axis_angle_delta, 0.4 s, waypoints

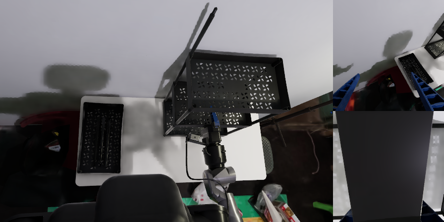R 410 -355 274, 99 10 3, -4 1 100, 60. L 243 420 545, 77 -30 -56, -37 -93 -2, 101. Camera 147 1 1196, 26 -18 -95, -3 -98 18

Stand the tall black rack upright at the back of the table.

right position: -0.1 0.0 -0.4; rotation: -0.02 1.00 0.03 0.9; gripper: 8.0
